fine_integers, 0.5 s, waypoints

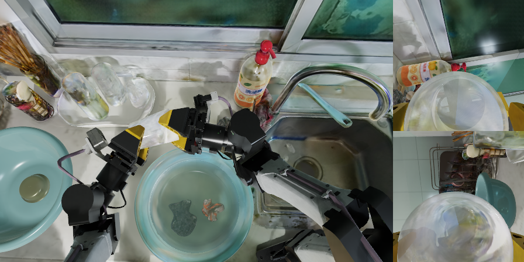R 368 2 227, 50 86 -3, -3 -1 -100, 75. L 368 61 228, 64 -76 10, -16 0 99, 84. Camera 140 3 768, 34 -11 -93, -31 -95 0
36824,188,22699,-15535,4347,-3928,7550,36787,6094,22759,14470,4250,6614,8418

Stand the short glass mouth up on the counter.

37680,-3312,22176,-16823,4020,-4277,7019,35645,9720,22901,14842,4176,5778,8536
